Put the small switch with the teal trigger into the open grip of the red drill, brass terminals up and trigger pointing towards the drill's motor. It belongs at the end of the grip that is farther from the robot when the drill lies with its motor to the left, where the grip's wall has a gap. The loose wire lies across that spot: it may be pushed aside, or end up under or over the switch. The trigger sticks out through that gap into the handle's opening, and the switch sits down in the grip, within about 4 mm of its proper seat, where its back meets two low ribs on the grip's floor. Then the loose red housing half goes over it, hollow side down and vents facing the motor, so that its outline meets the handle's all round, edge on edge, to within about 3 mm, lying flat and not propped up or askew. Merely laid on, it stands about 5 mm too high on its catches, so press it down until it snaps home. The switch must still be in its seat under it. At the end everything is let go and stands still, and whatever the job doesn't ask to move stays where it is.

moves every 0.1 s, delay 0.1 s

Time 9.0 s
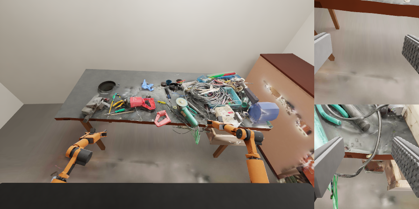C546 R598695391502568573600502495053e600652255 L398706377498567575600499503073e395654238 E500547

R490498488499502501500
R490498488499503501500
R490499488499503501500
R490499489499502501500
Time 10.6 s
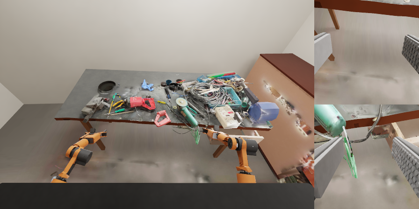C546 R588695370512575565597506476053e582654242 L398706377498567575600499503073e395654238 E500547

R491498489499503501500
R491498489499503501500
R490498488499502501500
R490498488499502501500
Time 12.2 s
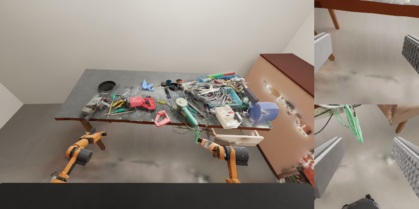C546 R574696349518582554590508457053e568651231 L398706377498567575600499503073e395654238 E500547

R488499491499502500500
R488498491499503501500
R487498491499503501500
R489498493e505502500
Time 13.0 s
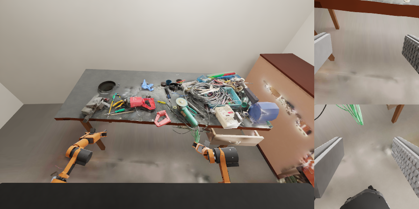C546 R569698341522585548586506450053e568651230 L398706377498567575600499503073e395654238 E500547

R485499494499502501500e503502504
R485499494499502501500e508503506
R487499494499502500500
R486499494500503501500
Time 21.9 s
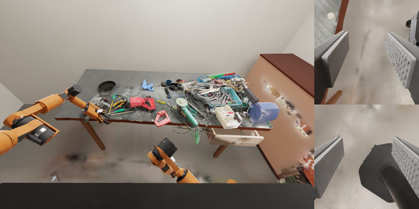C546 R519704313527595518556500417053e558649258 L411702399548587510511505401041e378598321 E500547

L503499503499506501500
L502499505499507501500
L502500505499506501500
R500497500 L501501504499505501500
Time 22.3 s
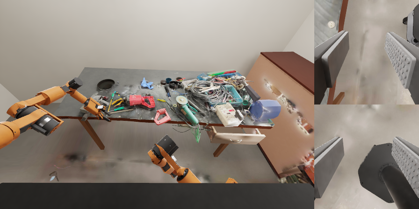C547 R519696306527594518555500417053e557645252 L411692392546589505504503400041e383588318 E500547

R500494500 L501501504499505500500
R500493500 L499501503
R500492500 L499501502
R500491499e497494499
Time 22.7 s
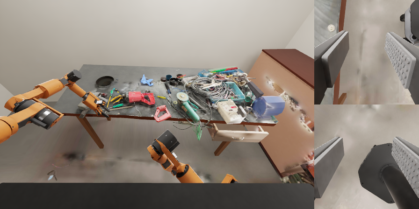C547 R522688311527594518555500417053e558643260 L414683398546589502499503400041e387583325 E500547

R500490499e498490498
R500492499e500488499 Le495499496
R500493499e501487498 L497501498e499491499
R500495500e502487498 L499497501
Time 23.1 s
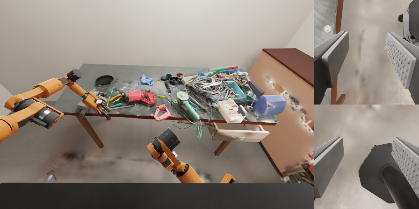C547 R519684311527594518556500417053e554642260 L410682397546589501499502400041e384582325 E500547

R500496500e502488498 L501498501
Re502489497 Le502491500
Re503489496 L501498502e497495497
Re504489497
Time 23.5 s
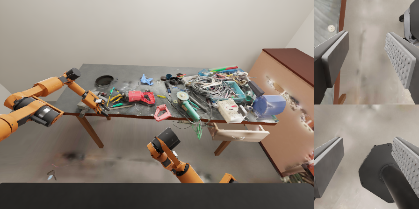C547 R519684311527594518556500417053e554642260 L412680398547588502499503400041e385581325 E500547

Re504488498 L499501499
Re504488496 Le504489500
Re503488496 L502497502e497494497
Re504488497 L499500499
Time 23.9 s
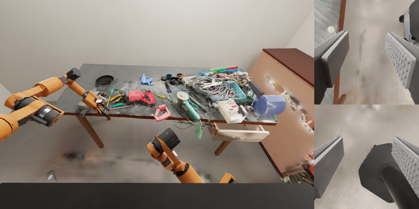C547 R519683311527594518556500417053e554642260 L412680398547588502499503400041e385581325 E500547

Re505489497
Re504488497 Le503490500
Re503489496 L502497502e497494497
Re504489497
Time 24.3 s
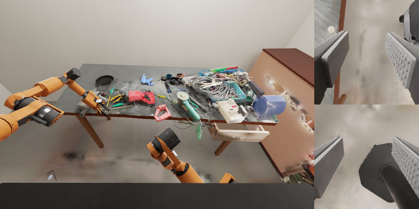C547 R519683311527594518556500417053e554642260 L412680398547588502499503400041e385581325 E500547

Re504489498 L499501499
Re504489497 L500502499e503490500
Re503489496 L502497501e497494497
Re504489497
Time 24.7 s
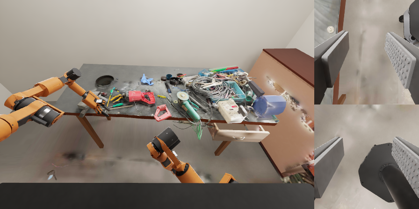C547 R519683311527595518556500417053e554642260 L412681398547588502499503400041e385581325 E500547

Re504489498
Re503490497 Le503491500
Re503490497 L502498502e497495497
B505501500
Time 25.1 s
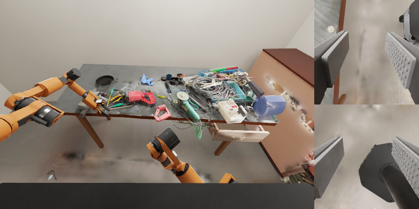C547 R519683311527595518556500417053e554642261 L412681398547588502499502400041e385581325 E500547

L498502499 B510501500
B515501500
B518502500
B519502500
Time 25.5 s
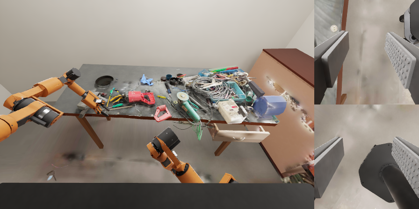C546 R519683312527595518556500417053e554641261 L412680399547588501499502400041e385581326 E500547

B520503500
B520503500
B520503500
B520503500
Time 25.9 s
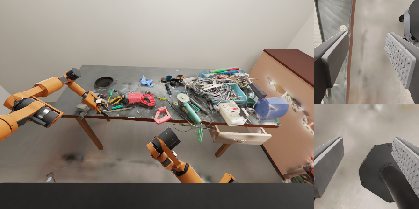C547 R519682313527595518556500417053e554640262 L412680400547588501499502400041e385580328 E500547

B520503500
B519503500
B519503501
B519502500
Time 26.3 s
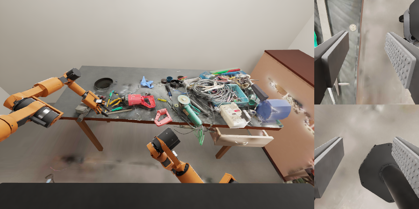C547 R522681313527595518556500417053e557640263 L415679400547588501499502400041e387579328 E500547

B520502500
B520502500
B520503500
B520503500
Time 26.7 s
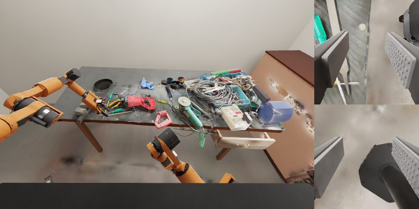C547 R519685313527595518556500417053e553643262 L412682400547588501499502400041e384582327 E500547

B520503500
B520503500
B520503500
B520503500
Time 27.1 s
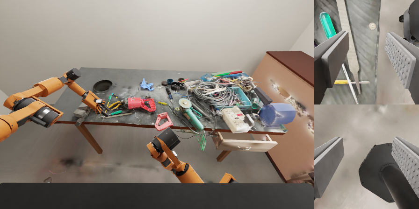C546 R521687312527595518556500417053e555646261 L414685399547588501499502400041e386585327 E500547

B520503500
B520503500
B520503500
B519503500
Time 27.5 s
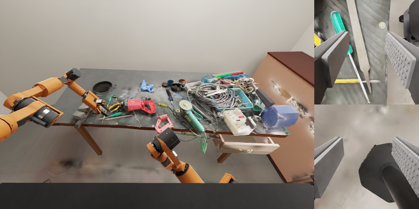C546 R522684316527595518555500416053e556642265 L416681404547588501498502400041e388581331 E500547

B519503500
B519503500
B520503500
B520502500
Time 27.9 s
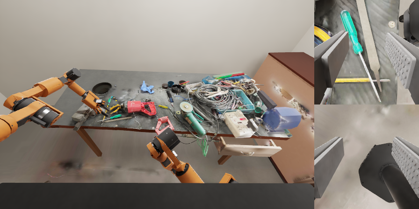C547 R519685316527595518556500417053e554644265 L412683402547588501499502400041e385583330 E500547

B520502500
B520502500
B520503500
B520503500
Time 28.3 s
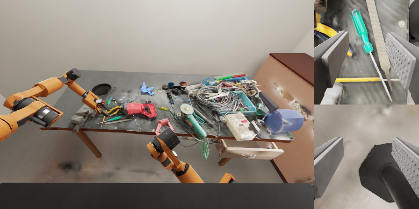C547 R518684312527595518556500417053e553643261 L411682399547588501499502400041e384582327 E500547

B520503500
B520503500
B520503500
B519503500
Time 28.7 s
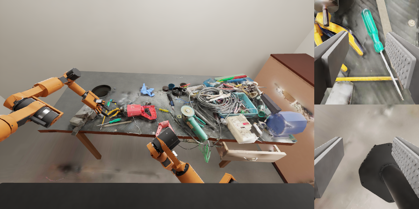C547 R518685313527595518556500417053e553644263 L411683400547588501499502400041e383583328 E500547

B519503500
B519503500
B520503500
B520503500
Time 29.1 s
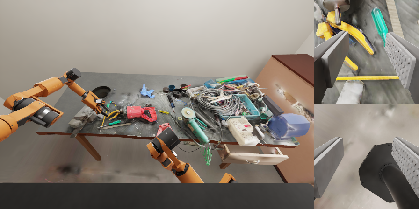C546 R523678313527595519557500418053e558637263 L415676398547588502500502400041e388576326 E500547

B520503500
B520503500
B520503500
B520503500
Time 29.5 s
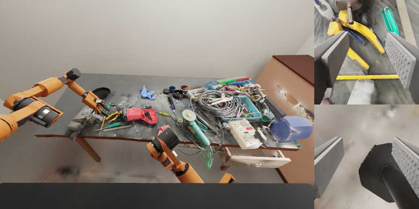C547 R519687313527595518556500417053e554645263 L412684400547588501499502400041e385584328 E500547

B520502500
B520502500
B520502500
B519503500
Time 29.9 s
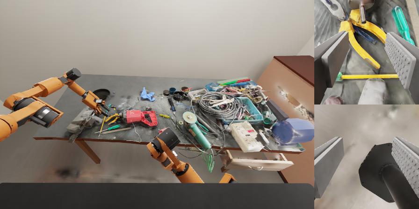C547 R517684312527595518555500417053e552642261 L411681400547588501498502400041e383581327 E500547

B519503500
B519503500
B520503500
B520503500
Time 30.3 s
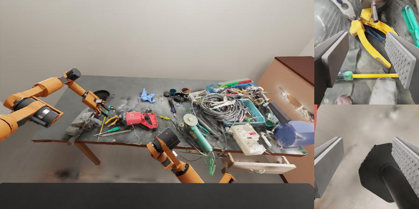C547 R520682312527595518557500418053e556641262 L412680398547588502500502400041e386580325 E500547

B520503500
B520503500
B520503500
B520503501
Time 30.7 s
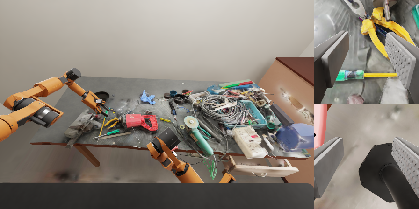C547 R517683313527595518556500417053e552641262 L410681399547588501499502400041e383581327 E500547

B520503500
B520503500
B520503500
B520503500
